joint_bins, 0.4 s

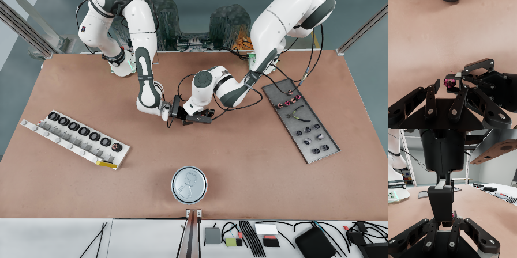R joints 81 45 -43 -119 142 107 -140, 460 44 139, 15 96 -23, 99 -16 0, 36. L joints -24 33 -26 -99 17 127 -48, 459 50 138, -1 -1 -100, -16 -99 1, 58. Camera 818 25 943, -33 -2 -94, 0 100 -2

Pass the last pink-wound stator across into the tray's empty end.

128 128 128 128 128 128 128 0 128 128 128 128 129 129 128 51
